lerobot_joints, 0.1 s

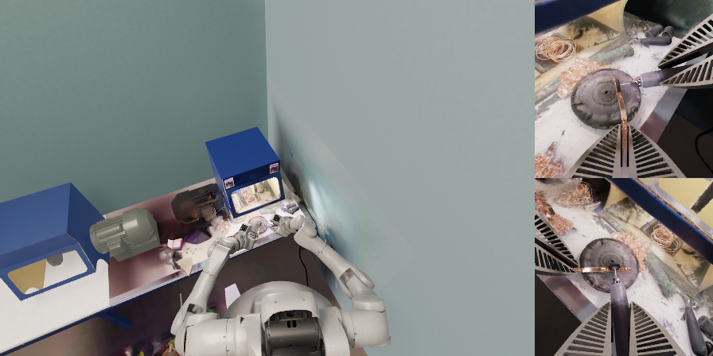R joints -24 -22 -41 -102 -19 -62 45, 603 -7 53, 47 36 -81, 84 -47 28, 23. L joints 42 28 19 -110 -23 65 -12, 566 98 22, 54 -38 -75, -54 -84 5, 7. Camera -122 46 1322, 65 -2 -76, -6 -100 -2
{"right_j1.pos": -24.1, "right_j2.pos": -22.3, "right_j3.pos": -40.9, "right_j4.pos": -102.3, "right_j5.pos": -19.1, "right_j6.pos": -62.2, "right_j7.pos": 45.3, "right_grip.pos": 19, "left_j1.pos": 42.4, "left_j2.pos": 27.7, "left_j3.pos": 19.4, "left_j4.pos": -110.2, "left_j5.pos": -23.1, "left_j6.pos": 64.6, "left_j7.pos": -11.9, "left_grip.pos": 6}

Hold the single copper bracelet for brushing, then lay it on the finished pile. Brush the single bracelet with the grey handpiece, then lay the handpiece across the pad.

{"right_j1.pos": -23.4, "right_j2.pos": -21.3, "right_j3.pos": -39.9, "right_j4.pos": -99.1, "right_j5.pos": -19.5, "right_j6.pos": -59.9, "right_j7.pos": 46.0, "right_grip.pos": 0, "left_j1.pos": 42.4, "left_j2.pos": 27.7, "left_j3.pos": 19.4, "left_j4.pos": -110.2, "left_j5.pos": -23.1, "left_j6.pos": 64.6, "left_j7.pos": -11.9, "left_grip.pos": 0}
